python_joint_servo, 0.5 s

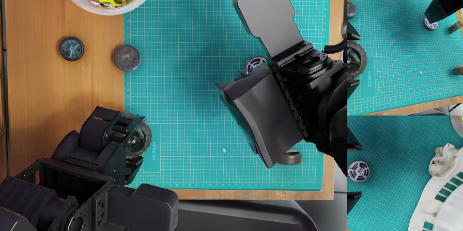R joints -32 -20 46 -75 -52 76 -16, 441 -133 48, 15 8 -99, 50 -86 0, 58. L joints -22 38 -73 -105 -10 40 -31, 342 47 42, 22 -43 -88, -96 6 -27, 58. Camera 453 6 712, -12 -2 -99, 1 -100 2
right.servo_j([-0.556, -0.347, 0.796, -1.301, -0.913, 1.330, -0.276])
right.gripper.move(0.058)
left.servo_j([-0.389, 0.669, -1.267, -1.830, -0.179, 0.702, -0.544])
left.gripper.move(0.058)

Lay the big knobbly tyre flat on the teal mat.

left.servo_j([-0.272, 0.628, -1.100, -1.693, 0.040, 0.485, -0.474])
left.gripper.move(0.045)
